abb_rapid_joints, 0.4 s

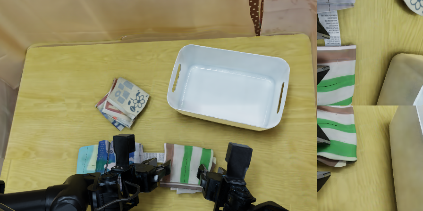R joints 7 -46 41 -118 -80 36 -36, 251 -99 46, 31 39 -86, 21 -92 -34, 44. L joints 18 34 -52 -118 68 4 54, 216 39 45, 52 -21 -83, 21 -91 36, 43. Camera 218 -135 860, 18 29 -94, 38 -90 -20
T_ROB_R: MoveAbsJ [6.6,-45.9,40.7,-117.7,-79.7,36.3,-35.9], vmax, fine, tool0;
T_ROB_R: g_MoveTo 43.6;
T_ROB_L: MoveAbsJ [17.8,33.6,-51.6,-118.0,67.6,3.9,54.0], vmax, fine, tool0;
T_ROB_L: g_MoveTo 43.1;

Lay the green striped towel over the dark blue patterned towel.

T_ROB_R: MoveAbsJ [6.5,-45.1,41.4,-115.9,-78.1,35.7,-34.4], vmax, fine, tool0;
T_ROB_R: g_MoveTo 44.2;
T_ROB_L: MoveAbsJ [17.6,32.8,-51.7,-115.8,67.2,3.2,52.4], vmax, fine, tool0;
T_ROB_L: g_MoveTo 44.2;
